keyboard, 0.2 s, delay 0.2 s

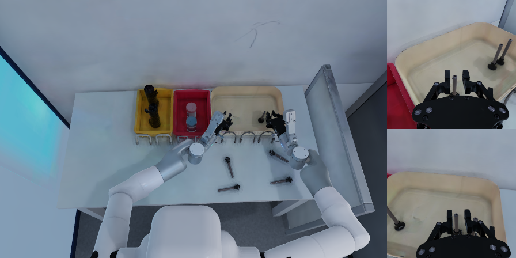R 349 1119 608, -24 28 93, 97 0 25, 19. L 149 1123 603, 56 21 80, 82 0 -57, 19. Camera 1262, 0 90 43, 100 0 0

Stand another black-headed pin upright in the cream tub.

R> a2 s2 i1 q2 l2 L> a2 r1 s1 i2 e1 j2
